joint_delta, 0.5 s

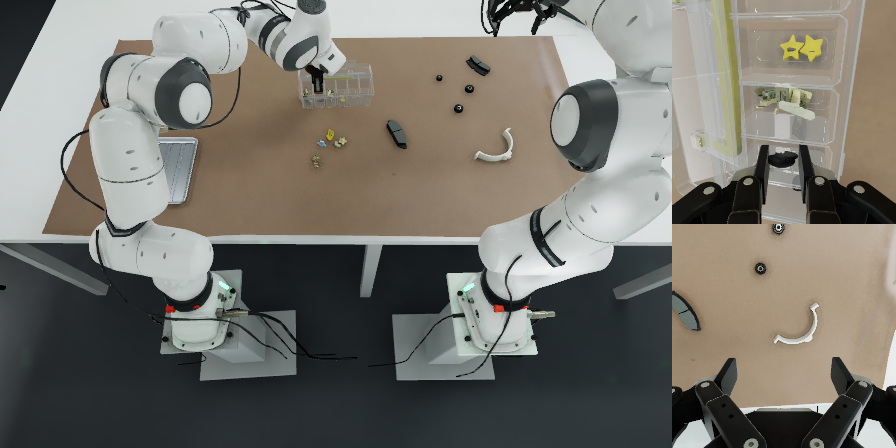R joints -1 -5 1 -99 -3 91 4, 520 -410 337, -6 -6 -100, -3 -100 6, 87. L joints -14 28 -22 -98 25 134 41, 632 84 60, 21 2 -98, -97 -7 -21, 25. Camera -302 3 987, 43 2 -90, 1 -100 -2

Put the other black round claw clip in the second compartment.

R500500500500500500500501 L500504500500500504500475
